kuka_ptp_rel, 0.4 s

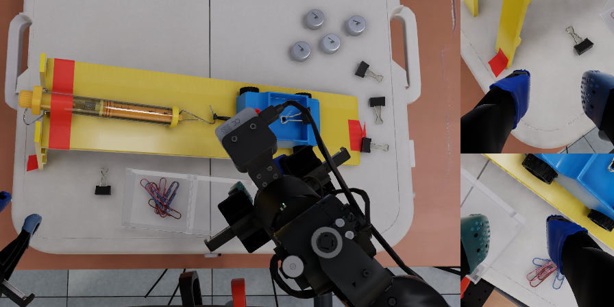R joints 14 27 -44 94 24 -7 -49, 261 -54 87, 36 22 -91, 56 -82 2, 36. L joints 19 -46 10 89 -27 -24 -1, 222 217 94, 61 -41 -68, -56 -83 0, 37. Camera 204 -35 638, 16 3 -99, 1 -100 -2

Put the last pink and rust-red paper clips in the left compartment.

R: PTP_REL {A1 -7.63, A2 5.35, A3 6.94, A4 -2.53, A5 3.59, A6 -0.29, A7 14.77}
R: GRIP(41.8)
L: GRIP(36.7)
